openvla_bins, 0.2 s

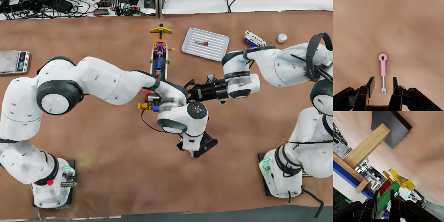R 56 -65 1173, -93 15 33, 24 94 25, 25. L 107 159 1171, 1 46 89, -81 53 -27, 40. Camera 1221, 0 -43 -90

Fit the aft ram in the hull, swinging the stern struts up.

128 128 128 128 128 128 75 128 130 133 129 128 128 119
